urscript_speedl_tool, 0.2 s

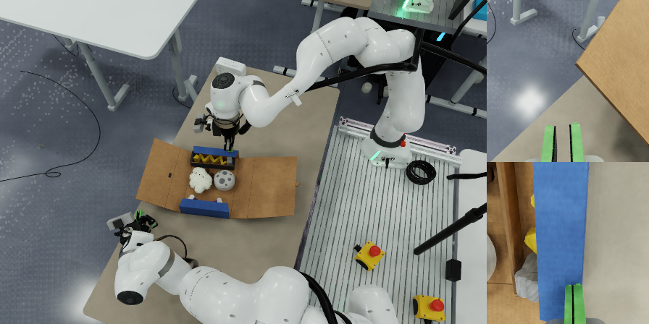R -51 1095 706, 0 100 -7, 10 7 99, 0. L -362 1118 445, -20 46 87, 91 -23 33, 13. Camera 1169, 0 86 51, 100 0 0

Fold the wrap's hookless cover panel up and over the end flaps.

speedl(in_tool([0.000, 0.000, 0.000, 0.00, 0.00, 0.00]), a=5) # right
rq_move(255) # right
speedl(in_tool([0.033, 0.039, 0.090, -0.02, 0.02, 0.58]), a=5) # left
rq_move(254) # left
